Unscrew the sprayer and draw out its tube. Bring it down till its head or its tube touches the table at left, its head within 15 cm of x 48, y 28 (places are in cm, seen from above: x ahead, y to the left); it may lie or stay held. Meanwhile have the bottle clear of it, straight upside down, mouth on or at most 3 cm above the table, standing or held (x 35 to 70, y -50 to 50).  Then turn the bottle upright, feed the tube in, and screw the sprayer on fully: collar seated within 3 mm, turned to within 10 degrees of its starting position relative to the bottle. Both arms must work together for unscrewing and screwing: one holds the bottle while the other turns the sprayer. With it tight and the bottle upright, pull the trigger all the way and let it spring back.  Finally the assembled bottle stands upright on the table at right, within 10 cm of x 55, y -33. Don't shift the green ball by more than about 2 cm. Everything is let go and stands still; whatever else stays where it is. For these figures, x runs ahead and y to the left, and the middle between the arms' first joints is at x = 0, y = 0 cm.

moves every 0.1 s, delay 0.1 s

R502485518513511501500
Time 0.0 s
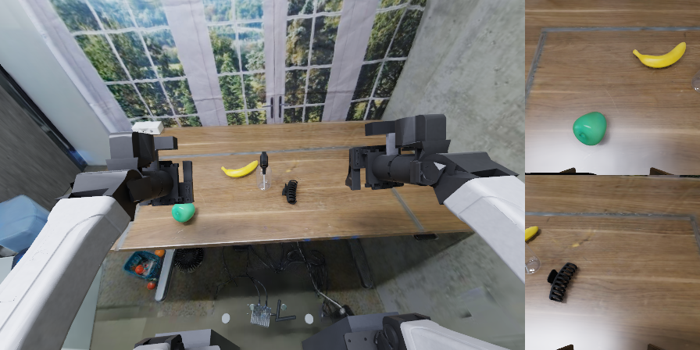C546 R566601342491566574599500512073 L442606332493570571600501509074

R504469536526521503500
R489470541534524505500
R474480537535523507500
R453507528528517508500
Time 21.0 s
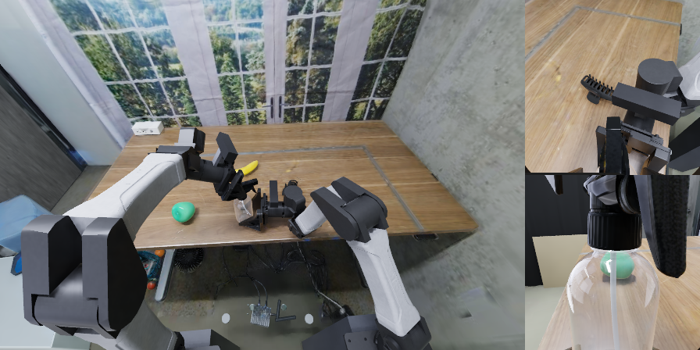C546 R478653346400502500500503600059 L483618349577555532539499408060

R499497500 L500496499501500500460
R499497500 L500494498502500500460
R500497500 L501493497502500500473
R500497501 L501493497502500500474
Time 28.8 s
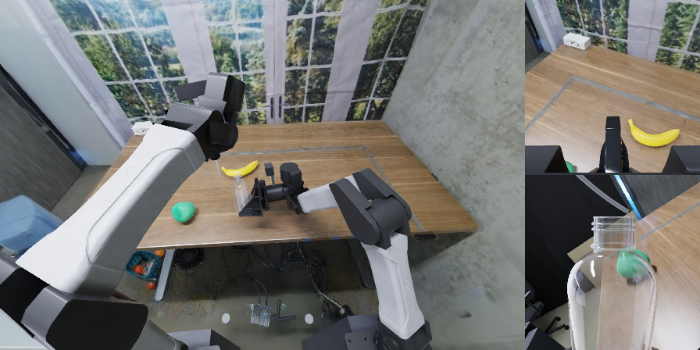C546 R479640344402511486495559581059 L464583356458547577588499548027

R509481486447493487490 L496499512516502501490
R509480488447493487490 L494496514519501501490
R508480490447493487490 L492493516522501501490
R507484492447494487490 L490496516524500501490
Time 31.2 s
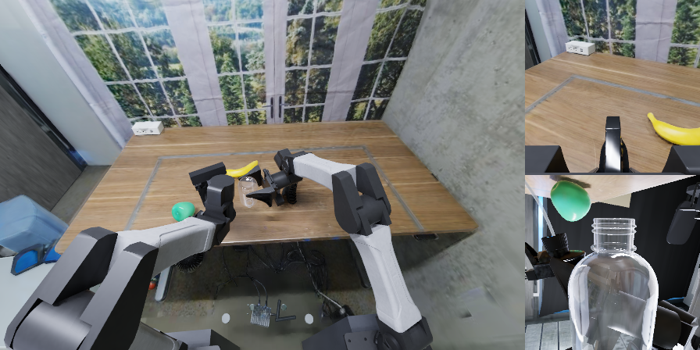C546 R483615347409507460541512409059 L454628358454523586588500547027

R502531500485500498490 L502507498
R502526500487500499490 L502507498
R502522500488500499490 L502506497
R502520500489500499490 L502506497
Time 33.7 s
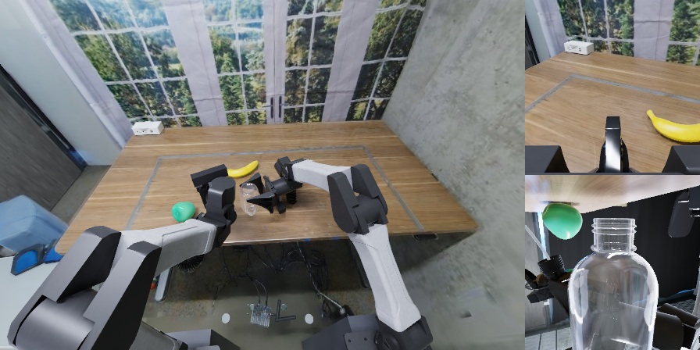C546 R483621347409506460541501409059 L454629357454523586589502546027

R502509500495500501490
R501508501496500501490
R501507500496500501490
R501507500496500501490
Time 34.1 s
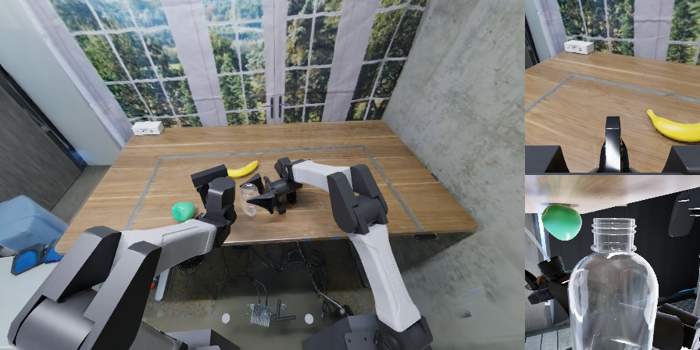C546 R483621347409506460541500409059 L454630357454523586589502546027

R502507500496500501490
R502506500497500501490
R502505500497500502490
R501505500497500502490
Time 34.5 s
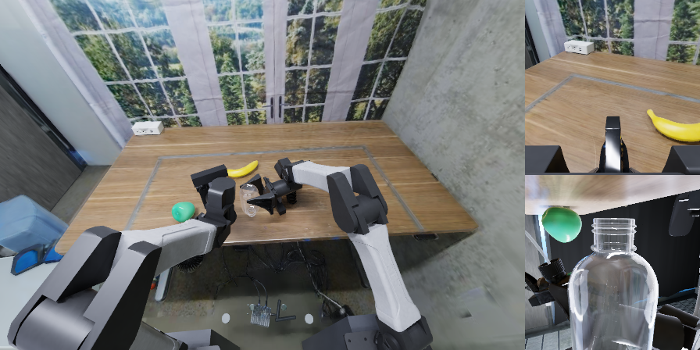C546 R483622347409506460540499409059 L454630357454523586589502546027

R501504500497500501490
R501504500497499501490
R501503499497499501490
R502502500
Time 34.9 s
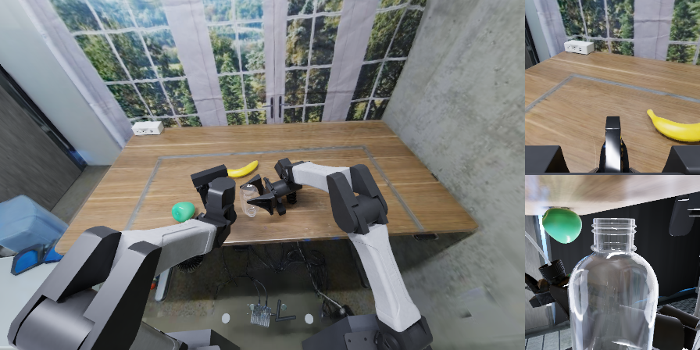C546 R483623347409506460540499408059 L454630357454523586589502546027

R501503500497499501490
R501502500
R501504501497500501490
R501507500496500501490
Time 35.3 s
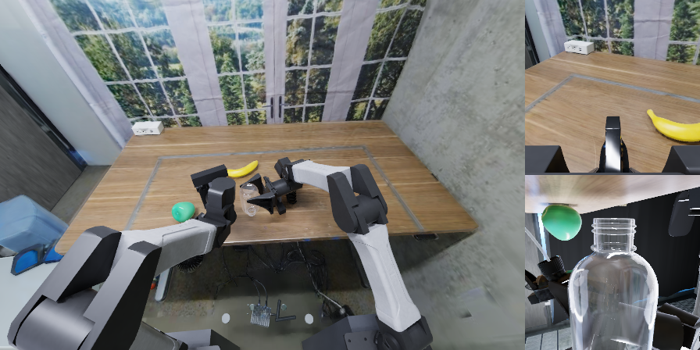C546 R483621347409506460541500409059 L454630357454523586589502546027

R501508501496500501490
R501508501496500501490
R501511501497500501490
R501514501498500502490
R501517501497500501490
R501520500496500501490
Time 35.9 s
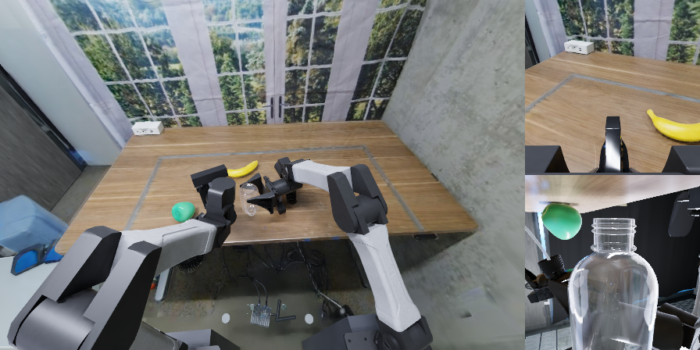C546 R483621347409506460541501409059 L454630357454523586589502546027

R501520500495500500490
R501519500494500500490
R501516500494500500490
R501515501495500500490
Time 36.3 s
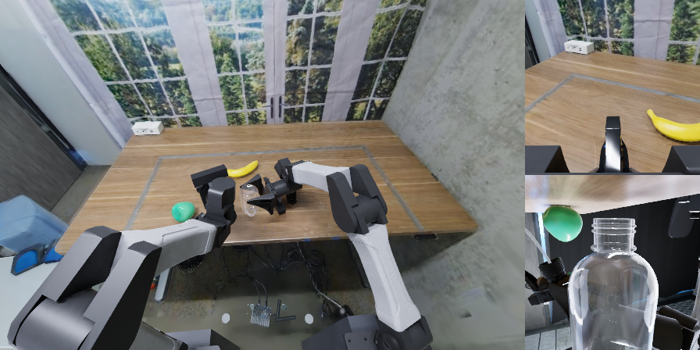C546 R483622347409506460541502409059 L454630357454523586589502546027

R501514501495500500490
R501513500495500501490
R501513500495500500490
R501513500495500500490
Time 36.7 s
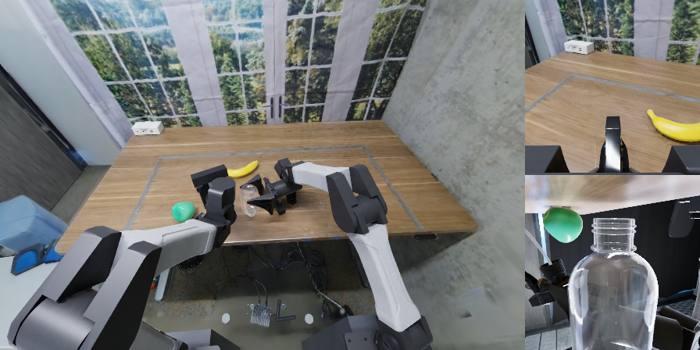C546 R483623347409506460540501409059 L454630357454523586589502546027

R501512500496500501490
R501511500496499501490
R501510500496499501490
R501510500496499501490
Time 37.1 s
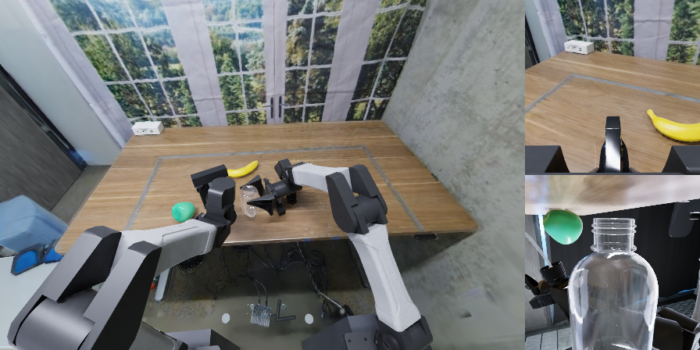C546 R483624347409506460540501408059 L454630357454523586589502546027

R501510500496499500490
R501509500495499500490
R501508500496500501490
R501507500496500501490
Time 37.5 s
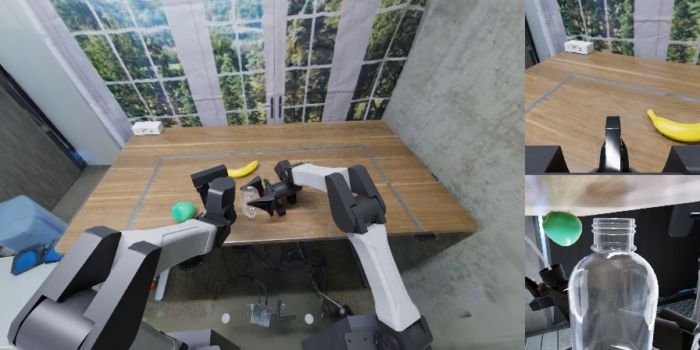C546 R483624347409506460541500409059 L454630357454523586589502546027

R501506501496500501490
R501507500496500501490
R501507501497500501490
R501507500497500501490
R501507500497500501490
R501507500496500501490
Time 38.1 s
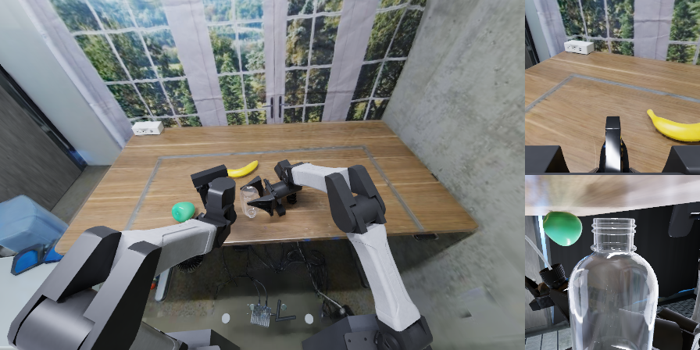C546 R483624347409506460540500409059 L454630357454523586589502546027

R501506500496500501490
R501506500496500501490
R501505500497500501490
R502504499497500501490
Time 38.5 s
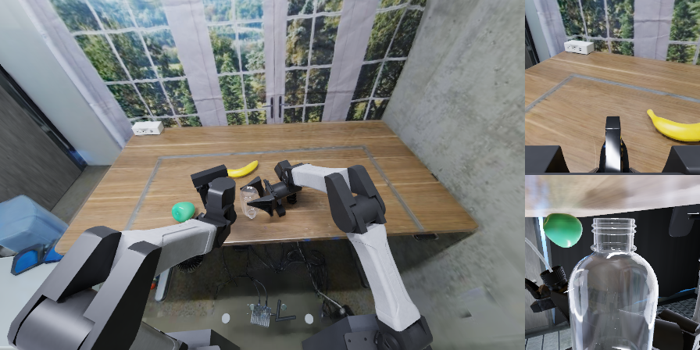C546 R483625347409506460540499408059 L454630357454523586589502546027

R502503499
R502503499
hold
hold
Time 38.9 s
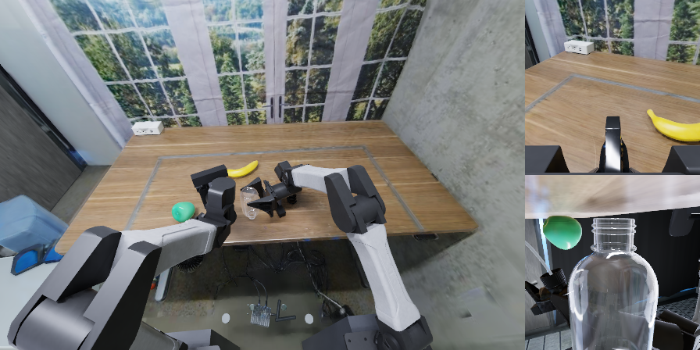C546 R483626347409506460540498408059 L454630357454523586589502546027

hold
hold
hold
hold
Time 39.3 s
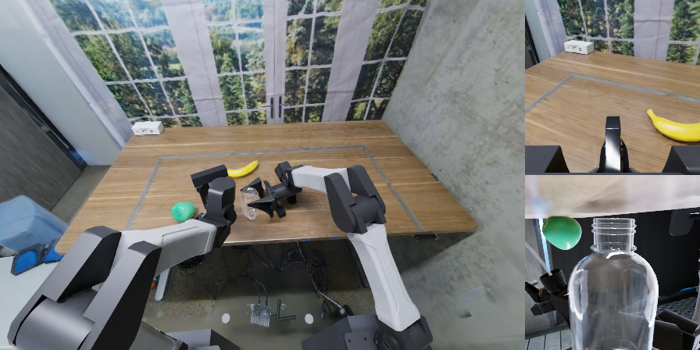C546 R483626347409505460540498408059 L454630357454523586589502546027

hold
hold
hold
hold
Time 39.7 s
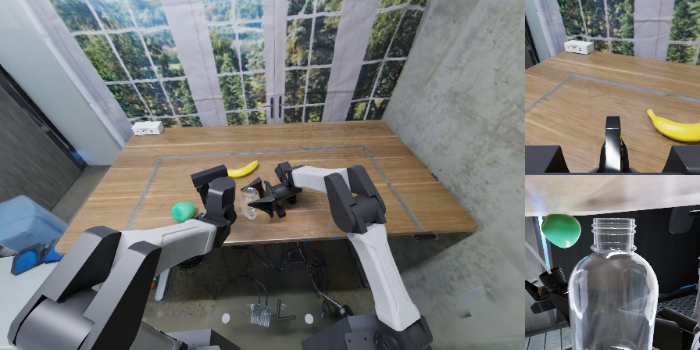C546 R484626347409504460540498409059 L454630357454523586589502546027

hold
R500491498508500501490
R500481497516500502490
R498473498531499507490
R497465499543499511490
R494466501552499515490
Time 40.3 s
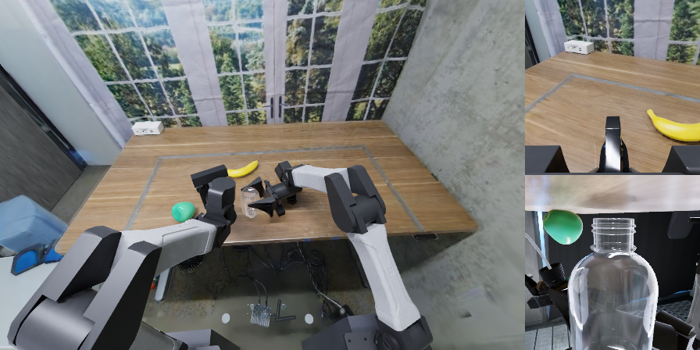C546 R484624347409505460541511409059 L454630357454523586589502546027

R494475500554499516490
R492485501555499516490
R490490503557499517490
R489494503558499517490 L500503499498500500490
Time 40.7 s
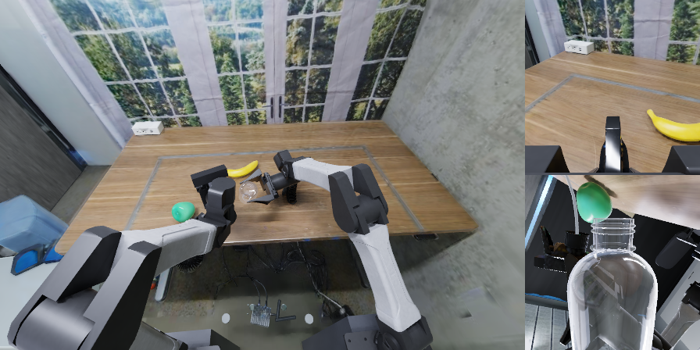C546 R483620347408508462536553423059 L454630357454523586589502546027

R489497503557499517490 L500505498496501500490
R489498502556499517490 L497511492489501502490
R488499501556499517490 L494516487482501503490
R488499501556499517490 L492505483479499501490
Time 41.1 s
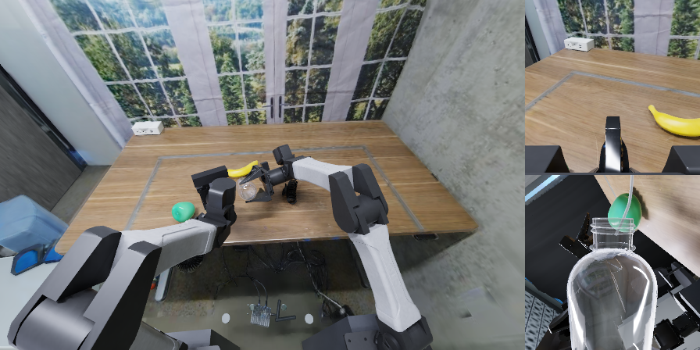C546 R482622348407510465526586456059 L454632355454527585589506546027

R487499503557500517490 L493487483480498498490
R486499506558501517490 L500459484485497495490
R486499509558502517490 L507442483489497493490
R486500511559504516490 L512435480490498492490
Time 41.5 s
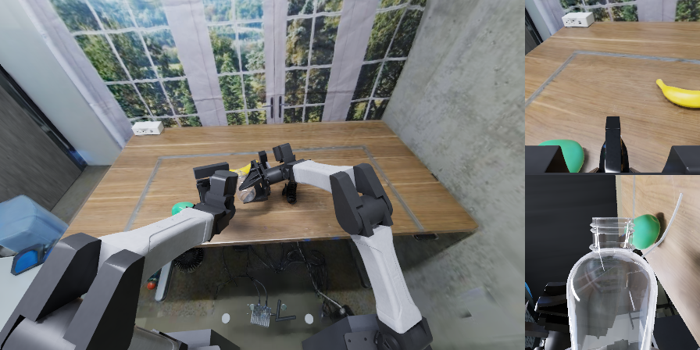C546 R481626348406511468512599499059 L453630352454543578588515544027

R486500512559505515490 L513436477489498492490
R486499512559506515490 L516440479489499492490
R486497513559507515490 L515442483490499492490
R487494513559507515490 L513446487492499493490
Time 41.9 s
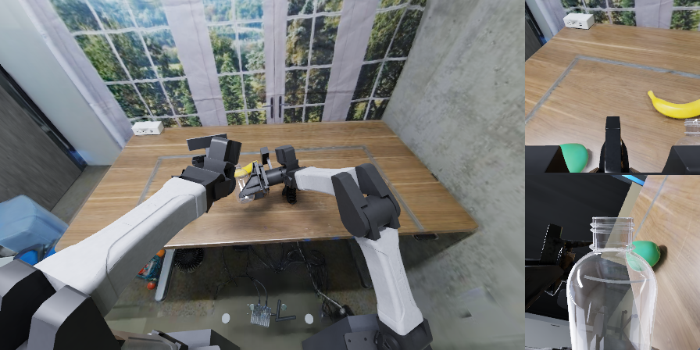C546 R480631349404511476500590544059 L458609350456550575589512544027

R487492513559508515490 L512453490493499493490
R487489514560508516490 L511467490492499495490
R488486513560509516490 L510473489492499495490
R489487512560510516490 L507477488493498496490
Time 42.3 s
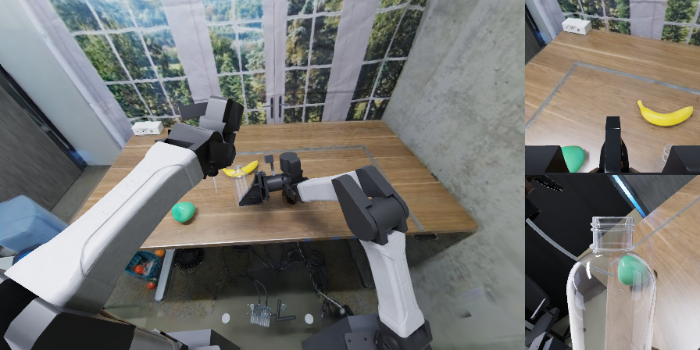C546 R479636349401509485494560579059 L462592351459554573589507544027

R490487512559510516490 L504477487494497496490
R491493509553511515490 L501477484497492497490
R492498507547511514490 L499477481499488498490
R493515501532510509490 L517477481502491498490
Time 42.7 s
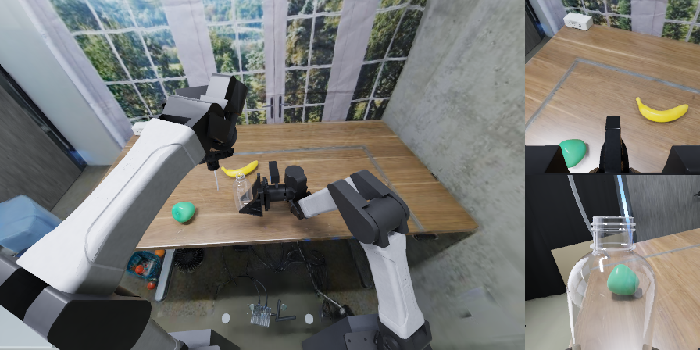C546 R479639348400503493494523597059 L464585349459558570589507546027

R494533496519508505490 L532476483506494498490
R495540495508506501490 L546479489509500497490
R496537495503505499490 L550482495510503495490
R496518500503504500490 L529492496508501497490
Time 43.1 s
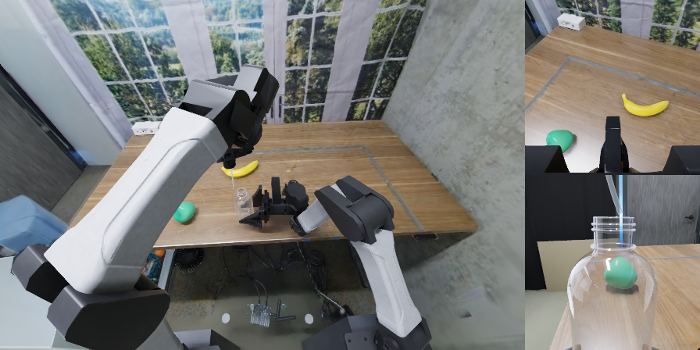C546 R479649345400499498498504600059 L478580345462557573589502545027

R495505503505504501490 L509499496506498498490
R495499507505503501490 L495503495504496500490
R497500509504502500490 L490501494503495500490
R497501508503502500490 L490487497507495497490
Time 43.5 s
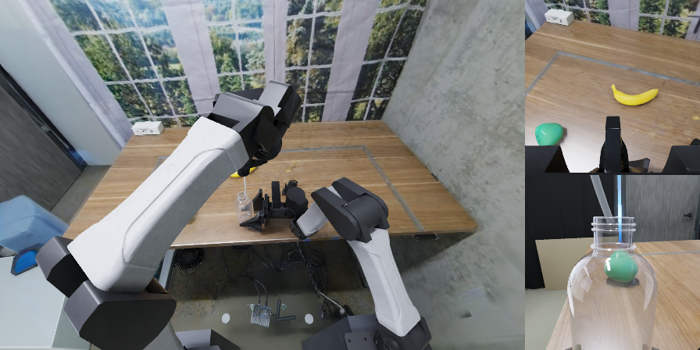C546 R479652344400500499499503600059 L485586344464559572591505541027

R496500508503502500490 L491480498508496496490
R495500507503502500490 L493485500507496497490
R495500507503502500490 L495489502506496498490
R495500507503502500490 L495489502506496498490
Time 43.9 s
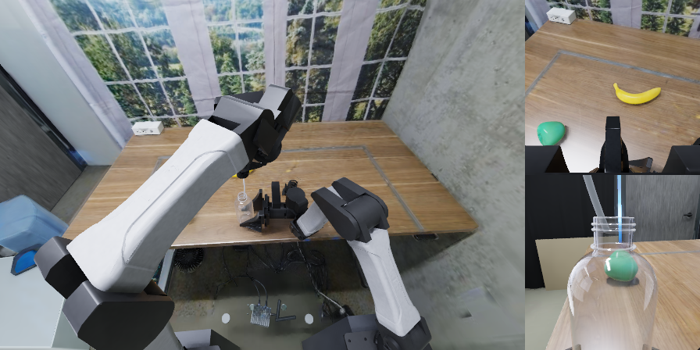C546 R479652344400500499499503600059 L484586343463559572591506542027

R495500507503502500490 L495489502506496498490
R495500507503502500490 L494489502506496498490
R496500507503502500490 L494489502506496498490
R497500507 L494489501505497498490
R498501505 L495489501505497498490
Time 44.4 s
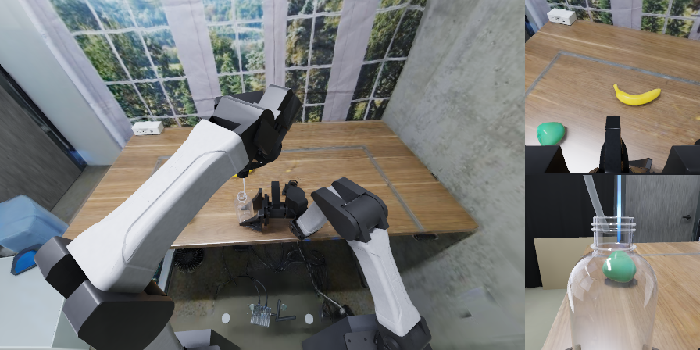C546 R479651345400499499499501600059 L485586343463558572590505542027

R498501503 L495489501505497498490
R498501503 L495489500505497498490
R498501503 L495489501505497498490
R498501503 L495489500505497498490
R498501503 L494489501505497498490
R498501503 L494489501505497498490
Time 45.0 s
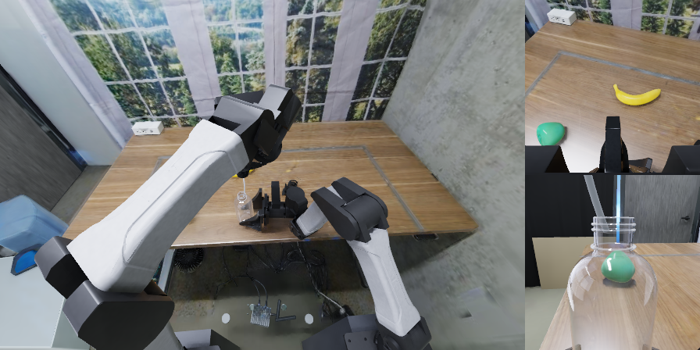C546 R478651345400499500500500600059 L485586343463558572590505542027

R498501502 L494489500505497498490
L495489500505497498490
L495489500505497498490
L495489500505497498490
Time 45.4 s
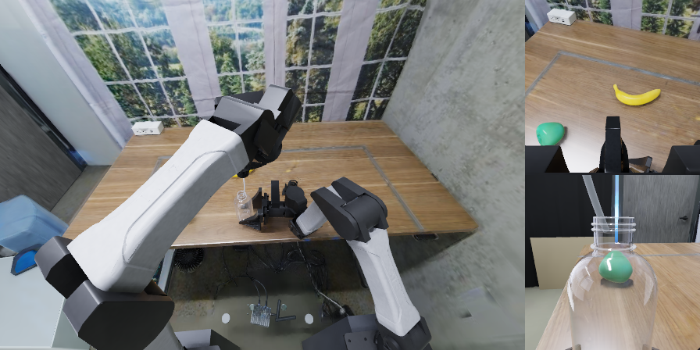C546 R478651346400499501501500600059 L485586344463558572590505542027

L494489500505497498490
L494489500505497498490
L495489500505497498490
L495489500505497498490
L493484499506496497490
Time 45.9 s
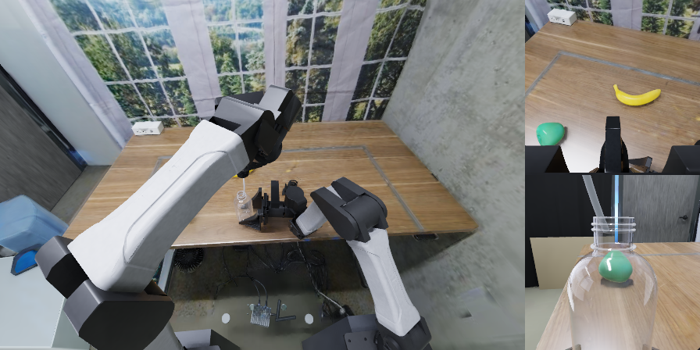C546 R478652346400500501501500600059 L485586344463558572590505542027

L491480499508495496490
L492480499508496497490
L493480499508496497490
L493481499507497497490
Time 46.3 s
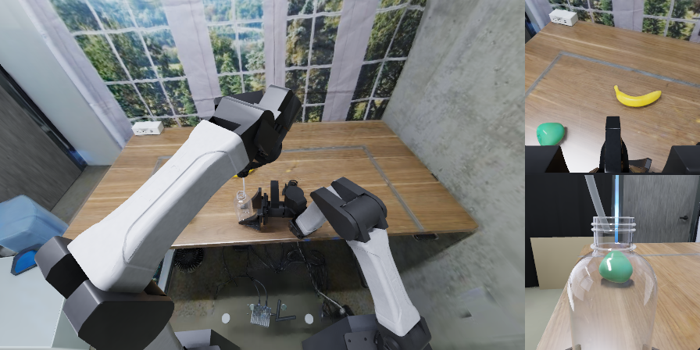C546 R478652346400500501501500600059 L484586344462557573590505543027

L494482499507497497490
L496486499505498497490
L498491499503499498490
L497491499503499498490
L497490499503499498490
L497491499503499498490
L497491499503499498490
L497491499503499498490
L497491499503499498490
L498491499503499498490
L498491499503499498490
L498491499503499498490
L498491499503499498490
L498491499503499498490
L498491499503499498490
L498493500
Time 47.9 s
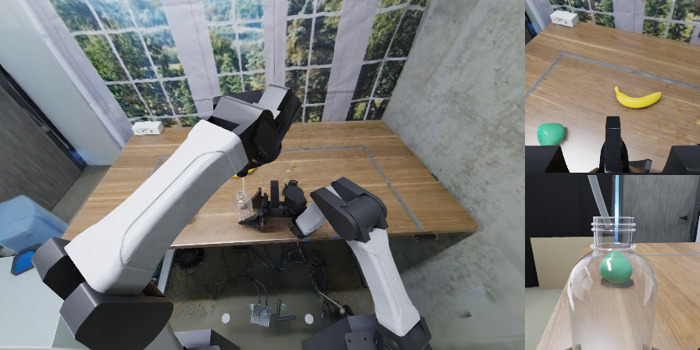C546 R478652346400500501501500600059 L484585344462557573590504544027

L499495500
L499497501
L500499502
L500499502
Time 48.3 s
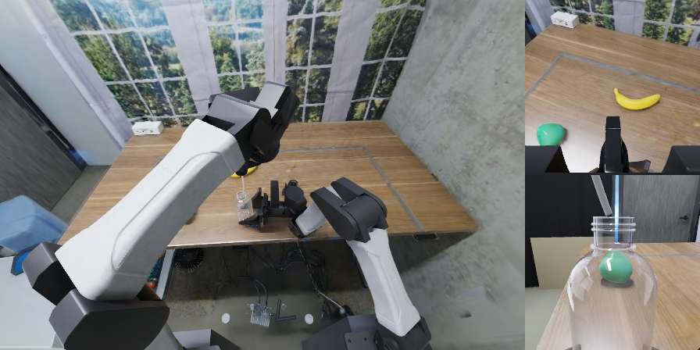C546 R478652346400500501501500600059 L484584343462556574590502544027

L500499502
L500499502
L500499502
L500499502
L500499502
L500499502
hold
R503498499 L500499502
R506496499501500501490 L500499502
R507495500 L500499502
R508495500
R507494499
R506494500
R506494500
R506493501
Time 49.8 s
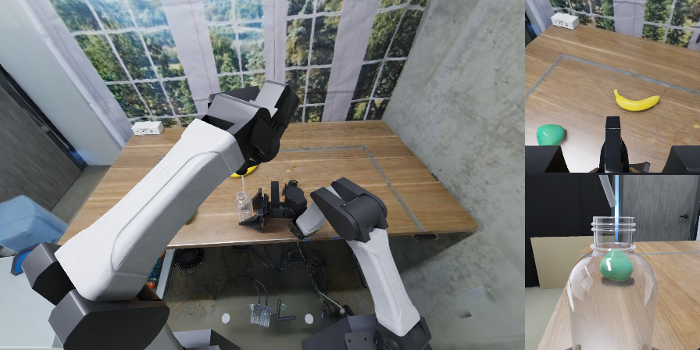C546 R478652346400500501501501600059 L484583343462556574590501545027

R505496499501500501490
R504498497500499500490
R504498497
R504498497
R504498497
R504498498
R503497498
R502496500
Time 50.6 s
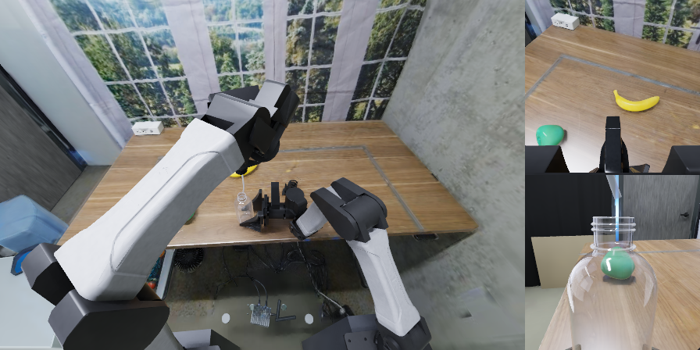C546 R479653345400501501501502600059 L484583343462556574589501545027

R502495500
R502495500
R502495500
R502495500
R502495500
R502495501
R501495501
R501494501
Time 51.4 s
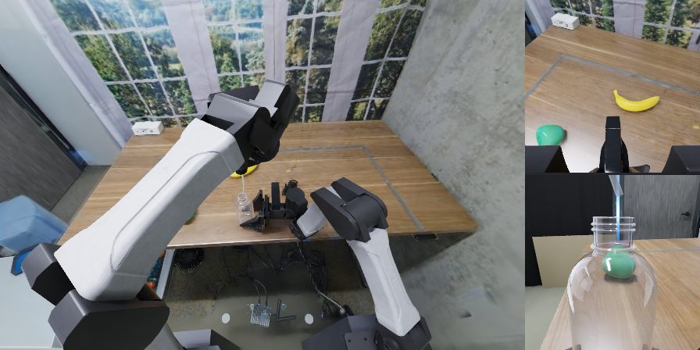C546 R479653345400501500500502600059 L484583343462556574589501545027

R500494501
R500494501
R499494501
R500494501
R501494502
R503494502
R503494502
R503494502
R501493501
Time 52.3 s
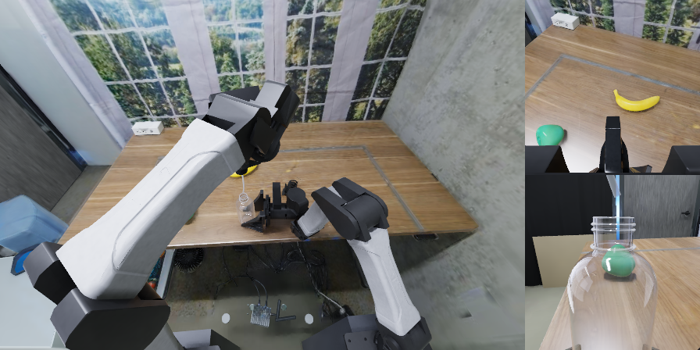C546 R480654345400501500500502600059 L484583344462556574589501545027

R500493501
R499493501
R499492501
R499492501
R499492501
R499492501
R499492501
R499493501
R499493501
R499493501
R499493501
R499493501
R499494501
R499495501
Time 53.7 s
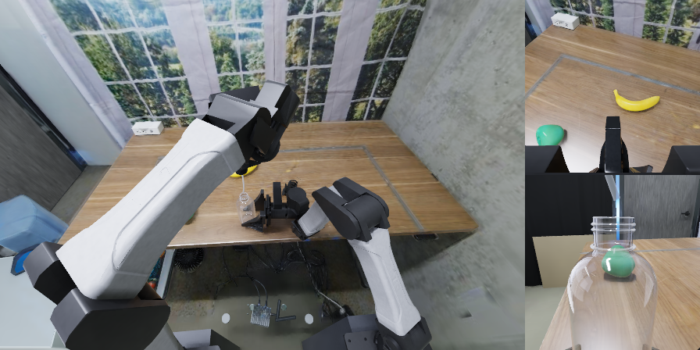C546 R480653345400501500500502600059 L484583344462556574589501545027

R499497500
R500498500
R500498500
hold
R499498500
R499498501
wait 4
R500499499498501499490
R500501498494501497490
R499493498495501497490
R498487499495501498490
